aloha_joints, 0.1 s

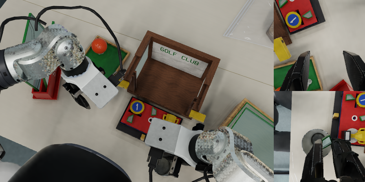R joints -95 -69 66 -34 61 57 46, 201 -50 130, -9 43 -90, 99 16 -3, 15. L joints -83 80 -60 -19 -24 27 -82, 235 137 123, -10 -31 -95, -96 29 1, 46. Camera 99 -34 681, 32 17 -93, 46 -89 0
[-1.447, 1.392, -1.047, -0.326, -0.423, 0.465, -1.434, 0.55, -1.653, -1.207, 1.145, -0.591, 1.062, 0.993, 0.811, 0.18]

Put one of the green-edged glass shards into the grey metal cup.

[-1.632, 1.074, -1.275, -0.553, -0.166, 0.867, -1.406, 0.57, -1.495, -1.330, 1.178, -0.669, 0.902, 0.733, 0.865, 0.11]
